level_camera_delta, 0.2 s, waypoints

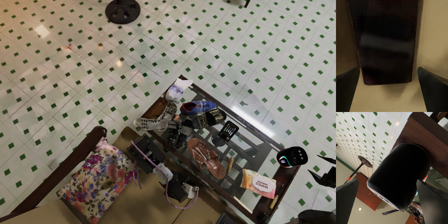R 750 944 76, -4 80 59, -34 55 -77, 86. L 38 1132 -21, 33 94 -13, -35 -1 -94, 86. Camera 1164, 0 93 36, 100 0 0

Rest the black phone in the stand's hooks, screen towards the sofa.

R504494498504502503501 L501500501501498499501
